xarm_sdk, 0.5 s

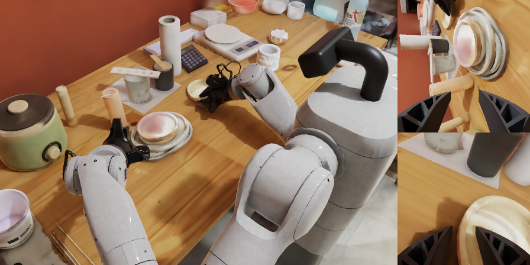R 521 -204 13, 80 13 -59, 35 -89 28, 28. L 447 187 150, 56 -67 -50, -32 38 -87, 44. Camera -131 570 810, 47 -55 -69, -75 -66 1
right.set_servo_cartesian([521.1, -204.2, 13.1, 154.4, -49.2, 41.4])
right.set_gripper_position(261)
left.set_servo_cartesian([446.8, 186.7, 149.8, -119.8, -0.1, -139.9])
left.set_gripper_position(415)

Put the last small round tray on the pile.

right.set_servo_cartesian([520.6, -203.9, 17.5, 155.0, -49.1, 40.9])
right.set_gripper_position(0)
left.set_servo_cartesian([446.8, 186.8, 149.8, -119.8, -0.2, -140.0])
left.set_gripper_position(420)
